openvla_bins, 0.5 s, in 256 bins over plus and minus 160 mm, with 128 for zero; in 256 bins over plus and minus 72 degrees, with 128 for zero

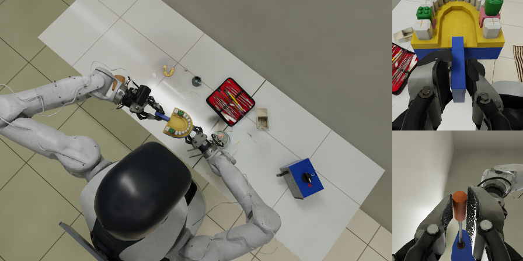R -53 -23 1195, -70 -71 -2, -70 70 -15, 14. L -132 -55 1016, 87 46 18, -43 89 -18, 13. Camera 1348, 0 -19 -98

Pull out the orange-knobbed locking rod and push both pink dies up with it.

127 124 102 128 128 128 0 128 128 128 128 128 128 0
